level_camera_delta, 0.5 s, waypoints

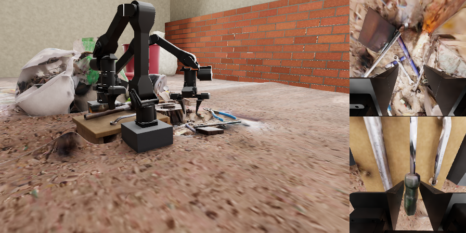R -277 217 934, -3 100 -7, 67 -3 -74, 28. L 74 272 1060, 2 99 -14, -97 5 26, 54. Camera 480, 0 27 96, 100 0 0

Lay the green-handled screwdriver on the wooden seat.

R500500500500500500472 L562518564491488501501
